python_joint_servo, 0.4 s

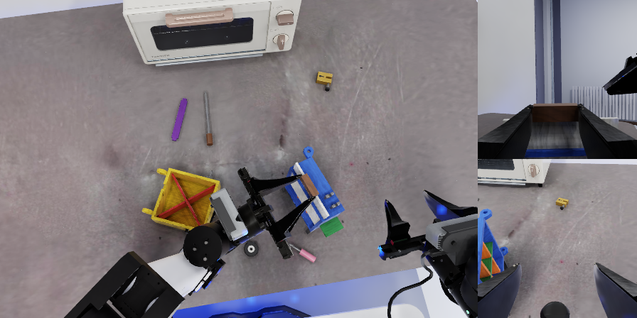R joints 5 29 31 -28 -1 0, 250 -280 191, 87 8 -48, 9 -100 0, 64. L joints -47 127 51 97 22 -8, 297 -117 179, 31 -89 34, -94 -33 -1, 39. Camera 153 10 764, 34 -4 -94, -14 -99 0
right.servo_j([0.084, 0.505, 0.535, -0.492, -0.013, 0.000])
right.gripper.move(0.064)
left.servo_j([-0.827, 2.218, 0.897, 1.701, 0.380, -0.140])
left.gripper.move(0.039)

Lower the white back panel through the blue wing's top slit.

left.servo_j([-0.828, 2.230, 0.892, 1.691, 0.377, -0.132])
left.gripper.move(0.027)
